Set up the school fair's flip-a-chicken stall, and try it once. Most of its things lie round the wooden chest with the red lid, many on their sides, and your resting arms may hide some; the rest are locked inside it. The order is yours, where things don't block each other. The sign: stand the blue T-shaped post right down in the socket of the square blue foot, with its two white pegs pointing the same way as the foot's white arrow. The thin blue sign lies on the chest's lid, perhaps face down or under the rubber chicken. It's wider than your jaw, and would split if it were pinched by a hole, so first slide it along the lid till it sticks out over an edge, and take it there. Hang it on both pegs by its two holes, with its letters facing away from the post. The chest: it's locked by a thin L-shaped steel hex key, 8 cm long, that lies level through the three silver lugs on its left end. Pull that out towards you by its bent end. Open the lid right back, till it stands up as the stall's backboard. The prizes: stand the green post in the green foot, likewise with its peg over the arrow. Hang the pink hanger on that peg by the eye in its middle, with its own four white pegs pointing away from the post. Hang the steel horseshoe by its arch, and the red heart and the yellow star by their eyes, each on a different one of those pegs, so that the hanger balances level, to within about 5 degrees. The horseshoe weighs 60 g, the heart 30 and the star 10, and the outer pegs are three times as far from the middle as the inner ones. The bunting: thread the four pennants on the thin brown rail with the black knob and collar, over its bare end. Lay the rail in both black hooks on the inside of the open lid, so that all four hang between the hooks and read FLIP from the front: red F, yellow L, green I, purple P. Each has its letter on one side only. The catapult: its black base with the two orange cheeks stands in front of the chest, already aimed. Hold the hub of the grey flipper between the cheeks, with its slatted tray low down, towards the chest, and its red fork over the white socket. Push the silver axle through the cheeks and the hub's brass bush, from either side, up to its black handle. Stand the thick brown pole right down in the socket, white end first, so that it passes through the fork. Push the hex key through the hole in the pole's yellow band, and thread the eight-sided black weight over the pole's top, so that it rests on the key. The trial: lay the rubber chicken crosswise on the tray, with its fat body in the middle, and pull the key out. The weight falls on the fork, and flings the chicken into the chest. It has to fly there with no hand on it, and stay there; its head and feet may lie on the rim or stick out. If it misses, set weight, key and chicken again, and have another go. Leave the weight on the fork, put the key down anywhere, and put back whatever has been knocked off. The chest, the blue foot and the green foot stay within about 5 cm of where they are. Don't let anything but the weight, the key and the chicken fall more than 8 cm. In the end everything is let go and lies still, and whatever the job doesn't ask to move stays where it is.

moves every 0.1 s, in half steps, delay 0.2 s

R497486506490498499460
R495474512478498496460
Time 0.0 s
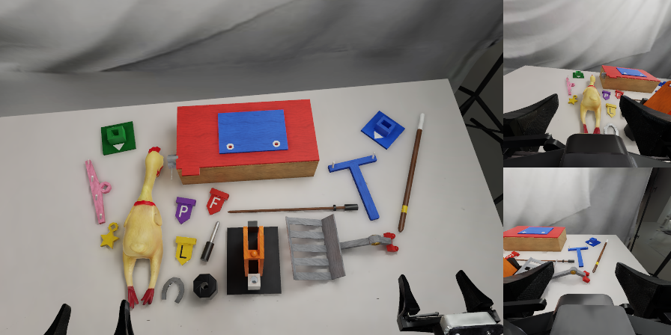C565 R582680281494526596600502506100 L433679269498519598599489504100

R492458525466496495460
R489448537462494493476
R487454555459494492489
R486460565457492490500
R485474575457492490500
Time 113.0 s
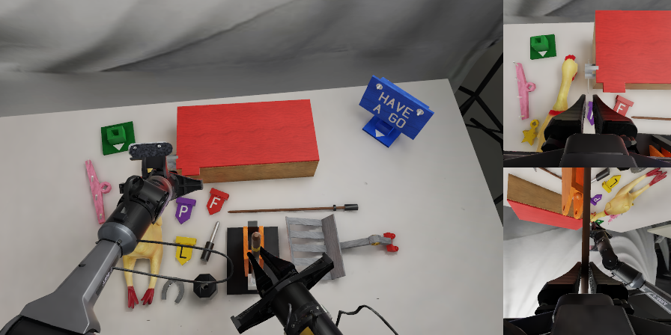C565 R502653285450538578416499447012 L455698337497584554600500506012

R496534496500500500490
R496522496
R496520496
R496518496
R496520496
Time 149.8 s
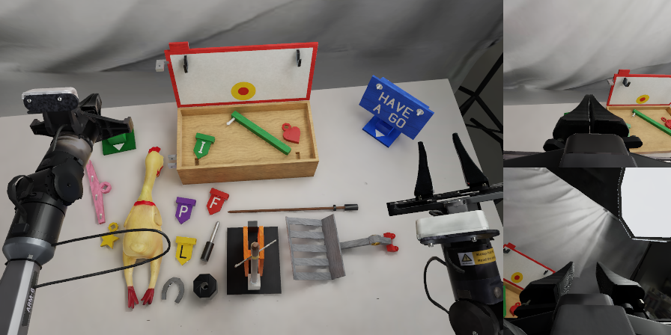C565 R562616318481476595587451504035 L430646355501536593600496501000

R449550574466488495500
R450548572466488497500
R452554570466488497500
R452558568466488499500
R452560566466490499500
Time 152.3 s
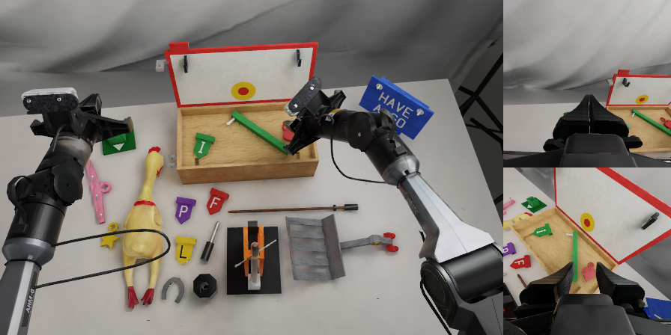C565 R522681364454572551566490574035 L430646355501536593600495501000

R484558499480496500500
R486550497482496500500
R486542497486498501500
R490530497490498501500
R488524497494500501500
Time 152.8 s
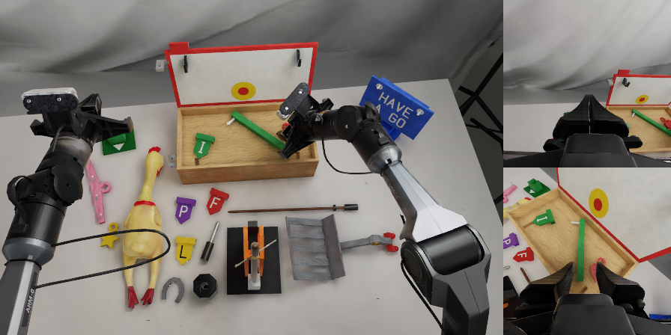C565 R520691364453579540563498578035 L430646355501536593600495501000

R486520499
R482522498496498502500
R480522500
R478522500
R480520498
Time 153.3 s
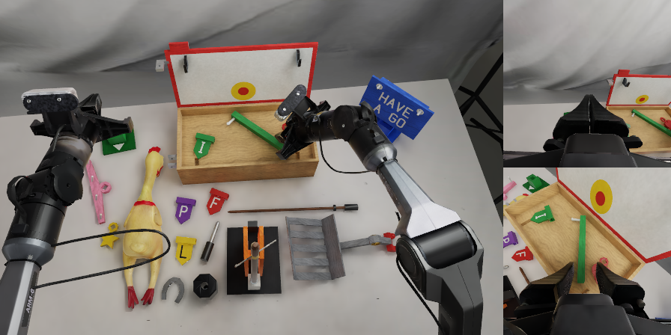C565 R519694365453579539563500578035 L430646355501536593600495501000

R484514497
R488512499
R490510499
R490510497
R492510497
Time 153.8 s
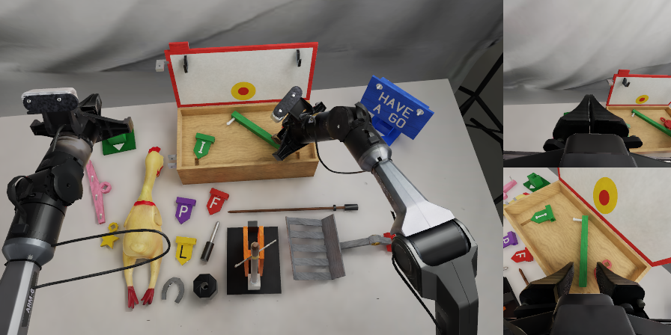C565 R517695365452579538562500578035 L430646355501536593600495501000

R492510497
R492510497
R492510497
R492510497
R494508497
R496506500
R496502500
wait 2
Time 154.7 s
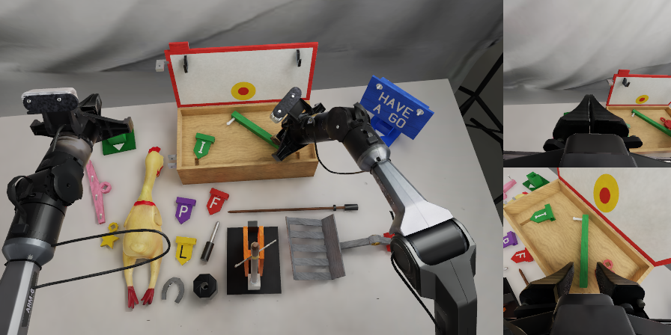C565 R517696364452579537563501578035 L430646355501536593600495501000

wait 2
R491518507 L508490499501496488536
R483534513 L514480497502494478536
R479546516 L525462494503492464525
R479548516 L533446493508490459506
R483538515 L545428492512492457500
R487528515 L553420491516494459500
R491514511 L543436494515496471500
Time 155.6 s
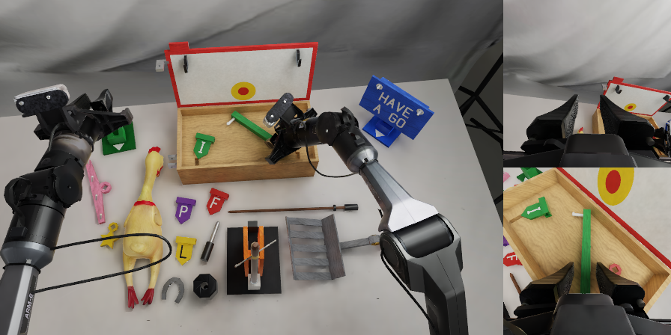C565 R513706366452580536562502578035 L434640354502533594596471508035

R495504508 L547440492514500475500
R498498504 L555436491516502475500
R500496504 L561430491520504476500
R500496504 L567426488522508476500
R500496504 L572428484524512478500
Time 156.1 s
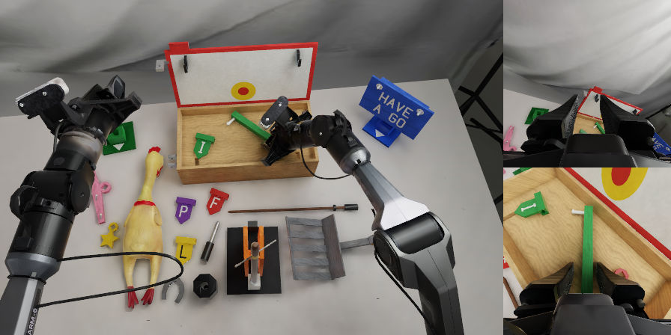C565 R512708367452580536562502578035 L444630352507525597588452506035

R500496504 L576432482524514480500
R500496502 L557448487517512483500
R500498502502500500464 L560458485516512483500
R500498502502500500464 L568462482515516485500
R502498502502500500479 L582458477518518479500
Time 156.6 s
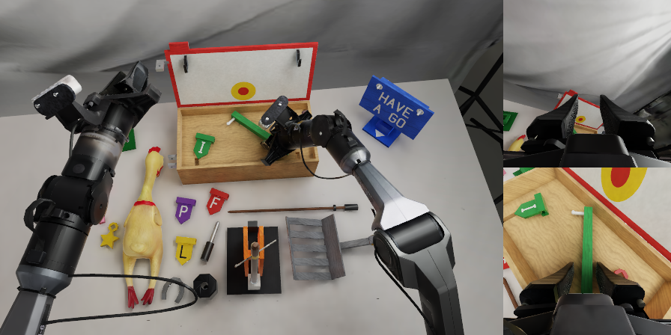C565 R512708367452580537562501578021 L456619349516512598581441494035

R502498502502500500485 L562468483514514483500
R500482500502500500485 L564486483510516483500
R502466500502500500485 L572502484510518483500
R502452498 L586512481510522479500
R497440490502496502490 L582532485504524482500
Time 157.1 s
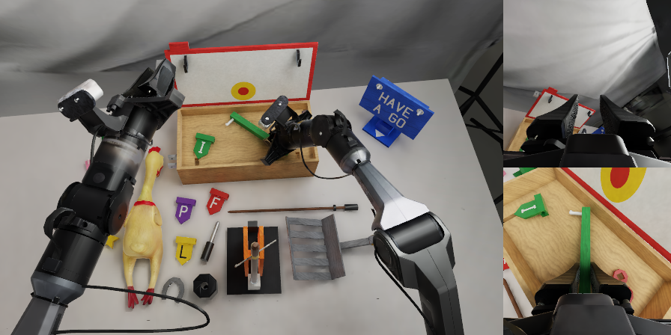C565 R511707368452579537563502578016 L470615345527502596571433481035

R494432481500492504490 L571552490497524488500
R490430475499490508490 L565572496491524489500
R492444479499492506490 L548558498492518495500
R486450471501488512490 L540562499488516497500
R479452460501482516490 L534570499486516497500
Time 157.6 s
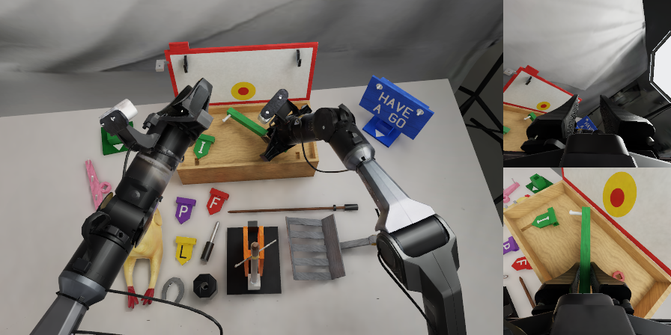C565 R510698365448578535560505579015 L482624343540500592560425474035

R474452450500478520490 L536584497480518496500
R483462460501484514490 L528568498484514499500
R487460461503486516490 L522570498482512498500
R488456457502486520490 L516576495482512498500
R482450452504484524490 L516590495476512498500
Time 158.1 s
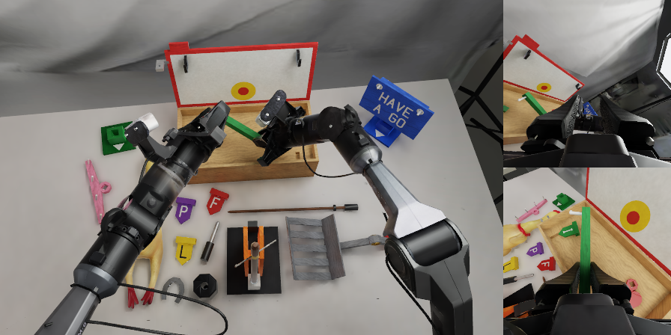C565 R504692358436572529551512585015 L487637342548509588556420477035

R489456467506488519490 L514572497482510498500
R491450465508490521490 L508572495480508498500
R491444461510492525490 L505574492478508498500
R491440461510492527490 L503578492476508498500
R495438467512494525490 L505566494480506500500
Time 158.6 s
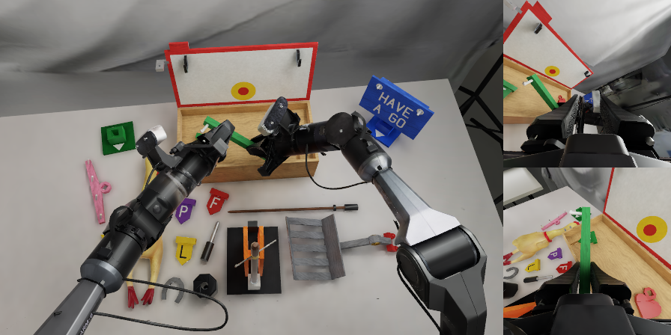C565 R500684349424560523541518589015 L488651341552520583553416486035

R498442474512498523490 L505550494486504501500
R502450476512500519490 L504534496492504501500
R504458482511500517490 L502528498494504501500
R505464486511500515490 L502526498494504501500
R507472491507500509490 L504522498496504500500
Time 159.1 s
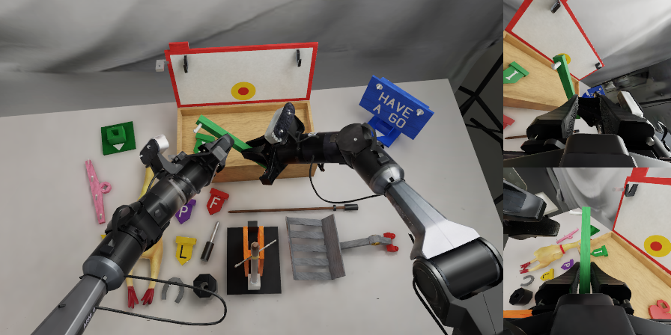C565 R498675343415546525537519591015 L488660340553527580552415494035

R509474491507500509490 L506518499
R509474491507502509490 L506514499
R509472491507502509490 L504510500
R509472491507502509490 L504510500
R509474491507502507490 L504510500
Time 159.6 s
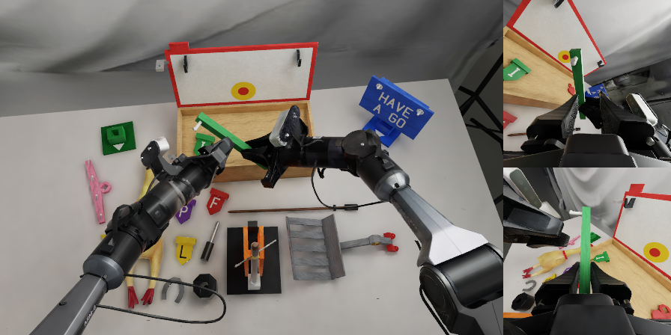C565 R498672342412540527537519591016 L488662339554528579552415495035

R508480495506500505490 L504510500
R508484497 L504508500
R508488497 L504508500
R508488497 L504506502
R508488497 L502506502
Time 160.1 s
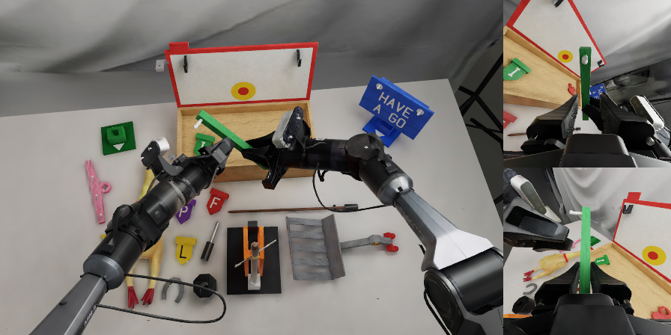C565 R498670341412537528537518591016 L488662339555528579552415494035

R508488497 L502506500
R506488497 L502504500
R506488497 L504506500
R505490494 L504504500
R505492494 L504506500
R505492494 L504504500
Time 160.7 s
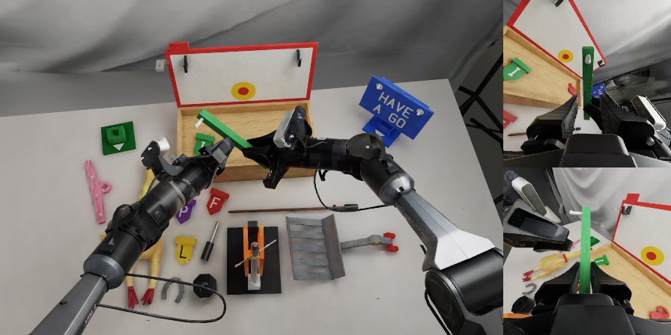C565 R499670341412537529537517591016 L488662339555528579552415495035

R504492496 L504504500
R504492496 L504506500
R502492496 L504506500
R503492494 L504504500
R503492494 L504504500
R503492494 L504504500
R503492494 L504506500
R503492494 L504506500
R502494496 L502504500
R502496498
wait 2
R498498496
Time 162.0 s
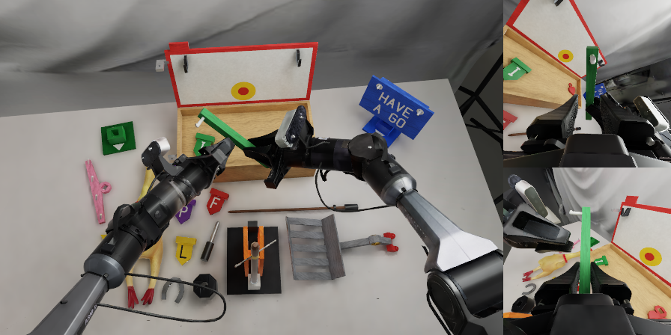C565 R499669341412537529537517591016 L488663339555528579552415495035

R498498496
R498498496
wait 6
L509500511
L516502519
L520500524502500502500
L518496522
L517494517
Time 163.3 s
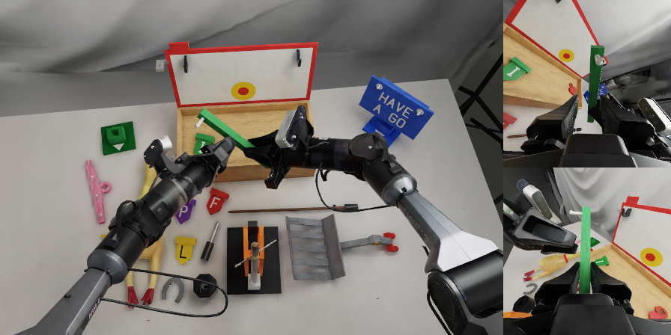C565 R499669341411536529536517592016 L489664342555529578552415495035

L513496517
L511496517
L511496517
L511496515
L509494511
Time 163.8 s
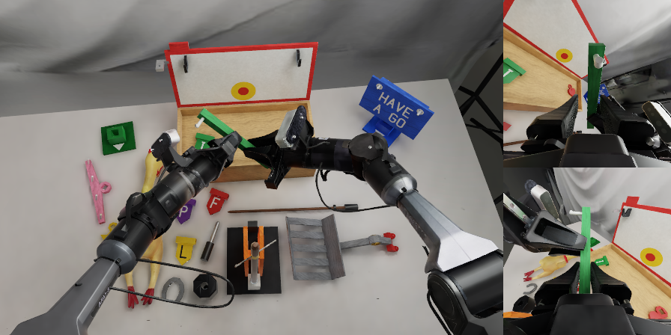C565 R499669341411536529536517592016 L492665345555529578553415494035

L505494508
L504492504
L502492504
L502492504
L504492502
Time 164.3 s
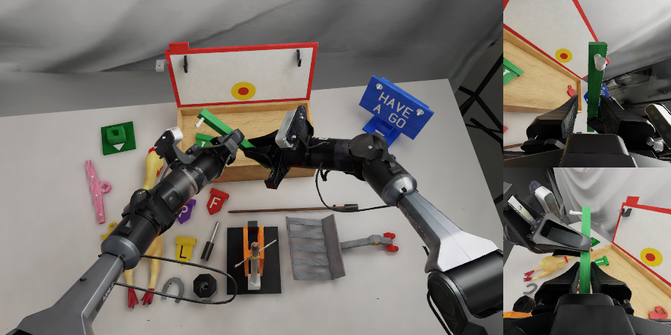C565 R499669341411536529536517592016 L492665346555529578553415494035

L502492504
L502492504
L502492502
L502492502
L502492502
L502492502
L502492502
L502494502
L502496500
L500496500
hold
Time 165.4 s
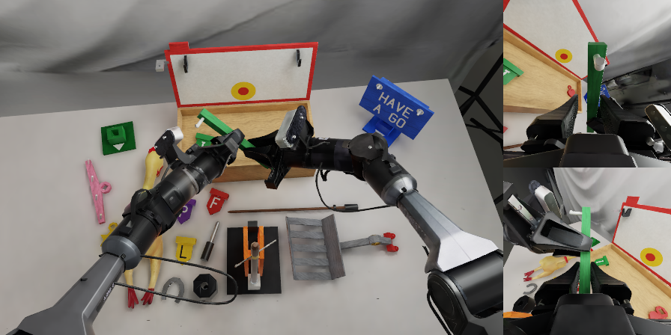C565 R499669341411537529536517592016 L492665346554529579553415495035

hold
hold
L502496500
L502494502
L502494502
L502494502
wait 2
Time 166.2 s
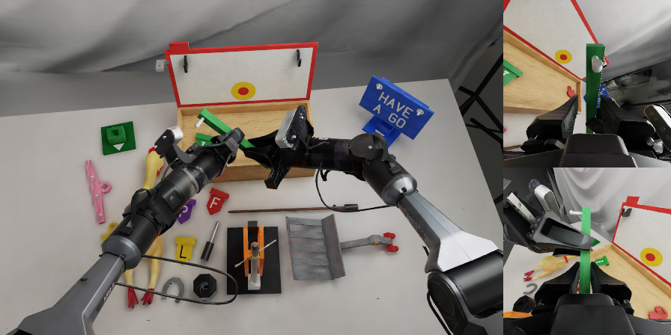C565 R499669341411536529536517592016 L492665346554529579553415494035

hold
hold
hold
hold
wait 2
L500500500502498500465
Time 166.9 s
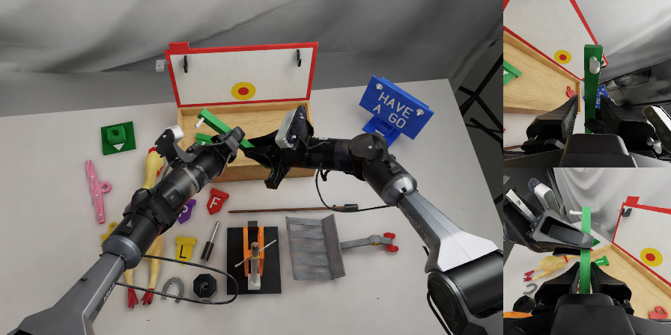C565 R499669341411536529536517592016 L493664346554529579553415495035

L500500500500498500465
L498500500500500500480
L498502500500500500486
L498502500500500500486
L498500500500500500486
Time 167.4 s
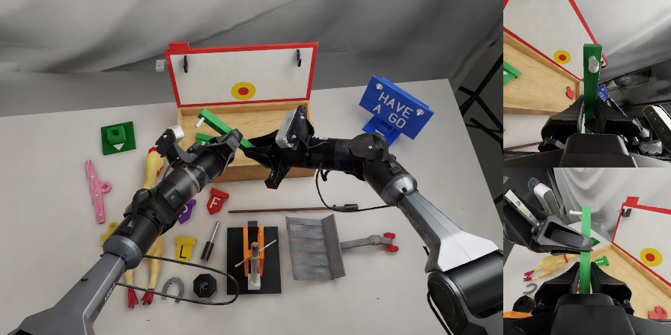C565 R499669341411536529536517592016 L493664346554528579553415494016

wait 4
R500502500500500500517
R500502500500500500517
R500502500500500500513
hold
hold
hold
